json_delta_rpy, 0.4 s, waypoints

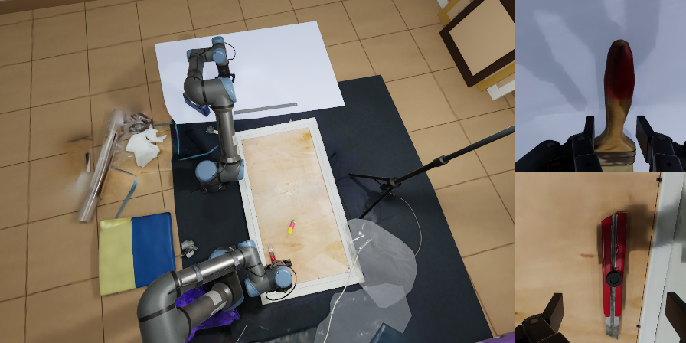R 270 -305 88, -1 9 -100, -100 -5 1, 88. L 199 862 22, 0 -46 -89, 100 0 0, 39. Camera 197 -177 1435, 6 28 -96, 98 -20 0

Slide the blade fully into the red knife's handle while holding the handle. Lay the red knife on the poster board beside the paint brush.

{"right": {"position": {"x": 0.2, "y": -0.1, "z": 0.0}, "rotation": {"roll": 0.0, "pitch": 0.0, "yaw": 0.1}}, "left": {"position": {"x": 14.3, "y": -60.5, "z": 79.6}, "rotation": {"roll": -0.6, "pitch": -0.2, "yaw": 0.1}, "grip": 0.57}}
